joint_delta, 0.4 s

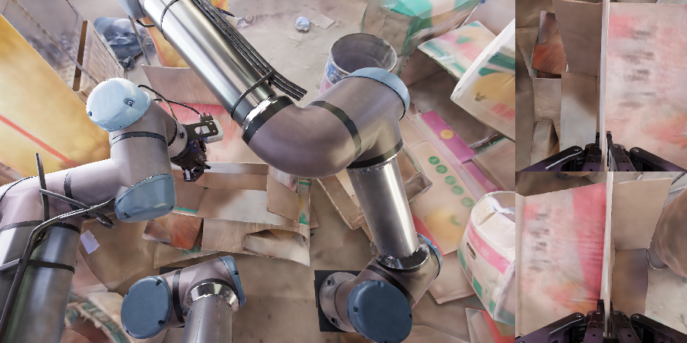R joints -48 -135 -30 -114 94 133, 625 154 480, -18 -6 -98, 98 -2 -18, 5. L joints -74 -57 -130 -73 79 -250, 339 159 426, 20 -14 -97, 98 -5 21, 6. Camera 75 0 941, 43 2 -90, 2 -100 -2

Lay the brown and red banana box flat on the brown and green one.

R489423650387530482495 L491476565418513492494
